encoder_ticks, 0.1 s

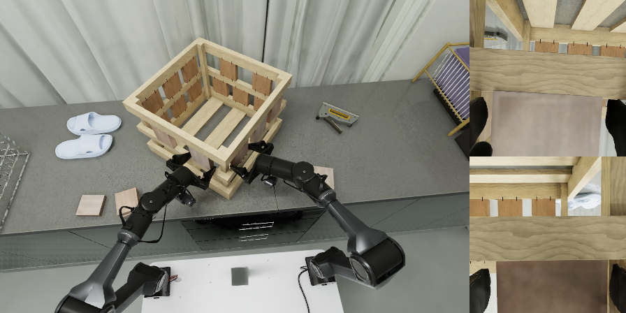R joints 22 74 -56 76 30 98, 315 -34 193, 56 75 -35, -80 60 1, 90. L joints -23 63 -45 -65 18 -116, 308 95 190, 74 -58 -35, 61 79 -1, 90. Camera -88 1 882, 51 -2 -86, -7 -100 -2
2304,2888,1407,2914,2386,3168,90,1783,2761,1537,1303,2248,724,90

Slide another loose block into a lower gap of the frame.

2301,2876,1405,2916,2388,3162,90,1783,2747,1535,1303,2247,725,90
